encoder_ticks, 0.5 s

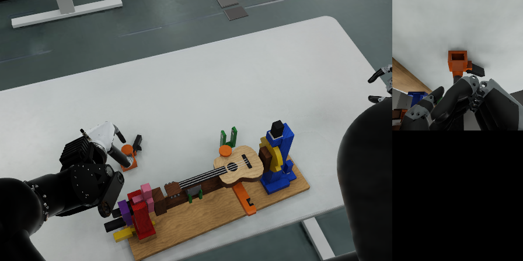R joints 44 -76 3 96 -31 -32 27, 441 -319 205, 44 90 -8, 89 -41 21, 33, tips -46 122 179, -51 176 197, -52 124 145, -72 130 134, -91 136 124. L joints -84 25 34 -71 30 21 12, 521 189 61, 12 -70 -71, 99 17 0, 45, tips 51 106 185, 54 185 196, 55 125 144, 76 130 135, 96 133 126. Camera -14 172 858, 56 -15 -82, -26 -97 0
2551,1183,2078,3141,1696,1684,2357,33,-46,122,179,-51,176,197,-52,124,145,-72,130,134,-91,136,124,1094,2328,2434,1235,2391,2292,2186,45,51,106,185,54,185,196,55,125,144,76,130,135,96,133,126

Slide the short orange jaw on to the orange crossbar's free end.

2551,1183,2078,3141,1696,1684,2357,36,-46,122,179,-51,176,197,-52,124,145,-72,130,134,-91,136,124,1094,2327,2433,1234,2389,2297,2191,0,52,112,185,55,174,196,55,125,144,76,130,135,96,133,126
